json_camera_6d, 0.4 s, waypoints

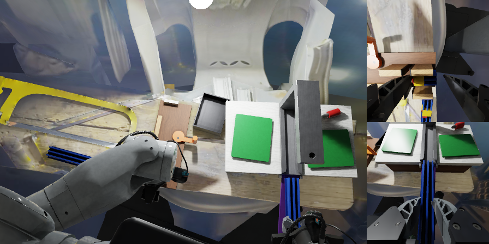R 264 237 866, 2 -23 97, 100 4 -1, 26. L -69 145 953, -1 30 95, -20 94 -29, 69. Camera 992, 0 -29 -96
{"right": {"position": [0.264, 0.237, 0.866], "rotation": [0.042, -0.973, -0.229, 0.999, 0.044, -0.005], "gripper": 0.026}, "left": {"position": [-0.069, 0.145, 0.953], "rotation": [0.981, 0.189, -0.052, -0.196, 0.935, -0.295], "gripper": 0.069}}

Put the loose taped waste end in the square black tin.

{"right": {"position": [0.264, 0.238, 0.866], "rotation": [0.041, -0.973, -0.228, 0.999, 0.043, -0.006], "gripper": 0.000}, "left": {"position": [-0.069, 0.145, 0.954], "rotation": [0.981, 0.187, -0.051, -0.193, 0.936, -0.295], "gripper": 0.010}}
